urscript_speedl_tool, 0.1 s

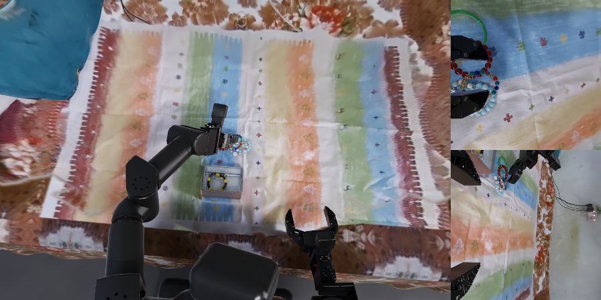R 286 1159 294, -6 30 95, 100 -3 8, 82. L 39 1304 599, 32 84 45, 93 -18 -31, 16. Camera 1357, 2 92 38, 100 -2 0

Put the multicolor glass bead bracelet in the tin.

speedl(in_tool([0.000, 0.000, 0.000, 0.00, 0.00, 0.00]), a=5) # right
rq_move(0) # right
speedl(in_tool([0.001, 0.004, -0.001, 0.00, 0.00, 0.00]), a=5) # left
rq_move(201) # left
